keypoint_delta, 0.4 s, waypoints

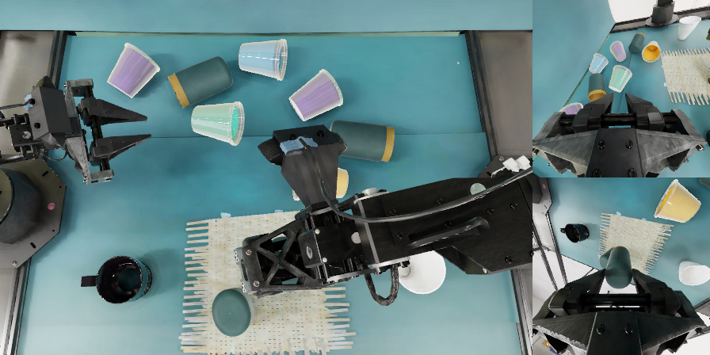R 24 466 26, -29 96 -5, 92 29 25, 56. L -199 554 244, 85 42 31, 25 20 -95, 24. Camera 677, 0 96 28, 100 0 0

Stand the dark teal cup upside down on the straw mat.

R491554441565531501559491512 L525509535472539525458535529
